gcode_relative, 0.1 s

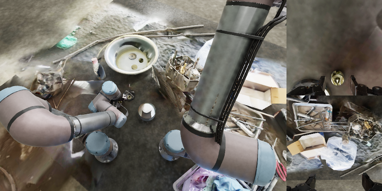R 274 -473 708, 39 -27 -88, 59 81 2, 87. L 344 134 27, 25 -3 -97, 10 99 0, 49. Camera -183 -49 1037, 48 1 -87, -2 -100 -2

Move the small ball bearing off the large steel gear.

T2 G91 G1 X2.6 Y-6.9 Z10.6 A0.7 B1.4 C-3.4 S52.1
